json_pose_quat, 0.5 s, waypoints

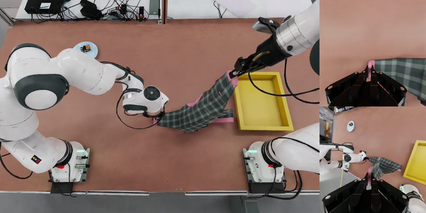R 226 -233 496, 0 44 -90, 21 -88 -43, 11. L 216 67 17, 1 1 -100, 1 -100 -1, 11. Camera -101 26 1038, 36 1 -93, 0 -100 -1
{"right": {"position": [0.226, -0.233, 0.496], "rotation": [0.223, -0.969, -0.104, -0.023], "gripper": 0.011}, "left": {"position": [0.216, 0.067, 0.017], "rotation": [0.003, -1.000, -0.004, -0.004], "gripper": 0.011}}

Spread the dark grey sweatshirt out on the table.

{"right": {"position": [0.220, -0.235, 0.497], "rotation": [0.223, -0.969, -0.103, -0.022], "gripper": 0.000}, "left": {"position": [0.209, 0.071, 0.023], "rotation": [-0.007, -1.000, -0.004, 0.000], "gripper": 0.000}}
